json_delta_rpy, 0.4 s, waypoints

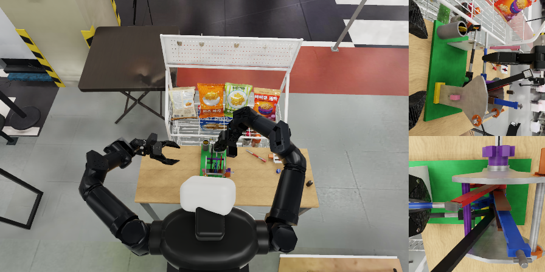R 509 -61 127, 0 33 -94, 3 94 33, 8. L 475 141 138, 5 -88 -47, -100 -5 0, 80. Camera -112 20 1347, 50 -1 -86, 0 -100 1

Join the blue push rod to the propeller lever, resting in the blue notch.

{"right": {"position": {"x": -11.7, "y": 1.6, "z": 5.9}, "rotation": {"roll": 0.1, "pitch": -0.2, "yaw": 0.1}, "grip": 0.00}, "left": {"position": {"x": -0.1, "y": 0.0, "z": -0.1}, "grip": 0.86}}
